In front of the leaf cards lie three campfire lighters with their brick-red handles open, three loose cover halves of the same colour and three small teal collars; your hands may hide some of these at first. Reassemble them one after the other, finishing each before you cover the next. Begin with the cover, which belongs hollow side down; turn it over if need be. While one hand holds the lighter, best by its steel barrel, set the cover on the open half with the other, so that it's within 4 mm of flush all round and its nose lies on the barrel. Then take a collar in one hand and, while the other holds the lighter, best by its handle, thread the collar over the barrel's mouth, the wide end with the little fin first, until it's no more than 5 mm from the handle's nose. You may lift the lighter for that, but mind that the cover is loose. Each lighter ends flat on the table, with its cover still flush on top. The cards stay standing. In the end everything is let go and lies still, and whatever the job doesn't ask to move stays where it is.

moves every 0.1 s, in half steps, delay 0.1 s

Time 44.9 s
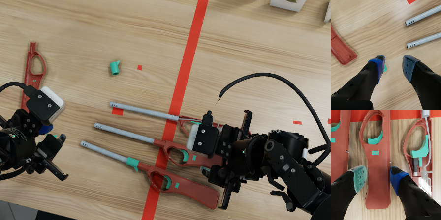C573 R517724296453587514529500596029e559646248 L450714305530586542582500442024e399638260

R501476506 L472522494498454500500e510528465
R501480506 L488522494498462499500
R503488503 L491516496498476500500
R505494505 L496508499500486500500
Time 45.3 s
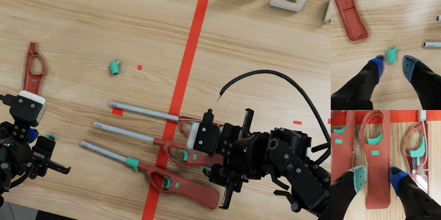C573 R516721296453587514528500596029e560645247 L446717304518586548594499465024e400641255

R505496505 L498504500500494500500
R505496505
R505496503
R505496505
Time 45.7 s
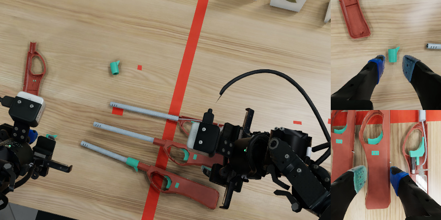C573 R517721296453587514528500596029e560645247 L446717304517586548595499467024e400642255

R503498503
hold
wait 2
L502516500
L504530501500498500500
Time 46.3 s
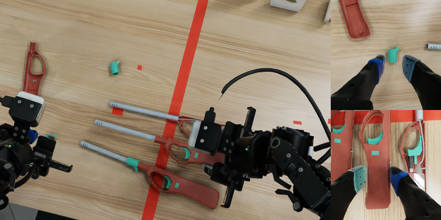C573 R517720297453587515529500596029e560645247 L446718304517586548595499468024e401642255

L502532500
L504526499
L500520500
L502514500
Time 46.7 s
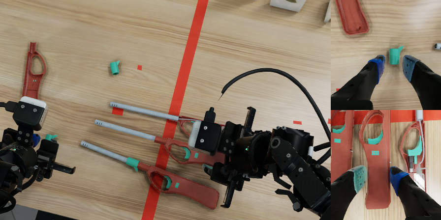C573 R517720297453587515529500596029e560645247 L446724304516586548595499470024e403646254

L502506501e506508490
L504500501e506506490
L502500500500498498476
L501502496498500500476
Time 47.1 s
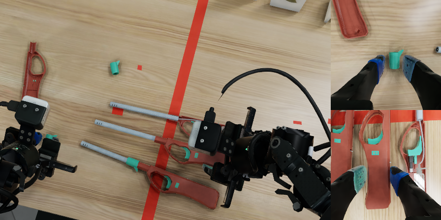C573 R517720297453587515529500596029e560645247 L446725305516586549595500470018e404647253

L503500497500502500487
L501500498500500500487
L501500498500500500487
L499484496500506502490
L497468495500510502490
L506464499503532503490
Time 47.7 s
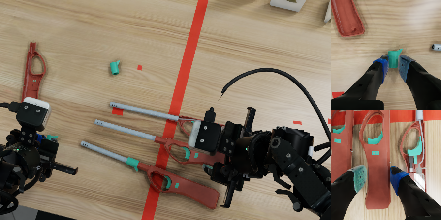C573 R517720297453587515529500596029e560645247 L447723304517586548595499468013e404646253

L518468500505552505490
L534482498508560506490
L539490501508560506490
L547502499505558505490
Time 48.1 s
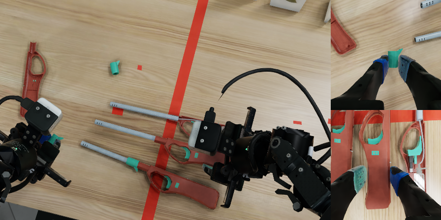C573 R517720297453587515529500596029e560645247 L454718302532585541574504433013e401642257

L545504508508558506490
L536506512505550505490
L531504518505542503490
L518506527505522503490
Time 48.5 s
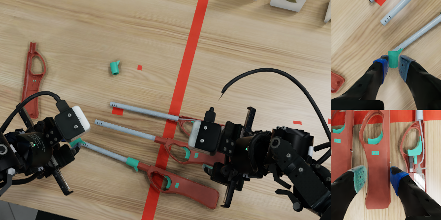C573 R517720297453587515529500596029e560645247 L461719303542585530545510411013e403644262

L519506530502508501490
L516504523
L508500517e510512500
L502500508e505508495
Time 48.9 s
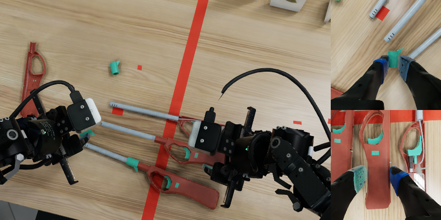C573 R517720297453587515529500596029e560645247 L464720307543585530541510409013e406646265

L499500506
hold
hold
hold
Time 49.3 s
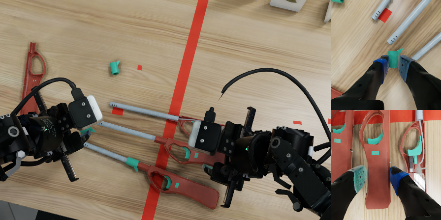C573 R517720297453587515529500596029e560645247 L464720308543585530541511410013e406647264

hold
L506500507500496500490
L509502514500494498490
L514502517
L510502518
L506498515502514500490
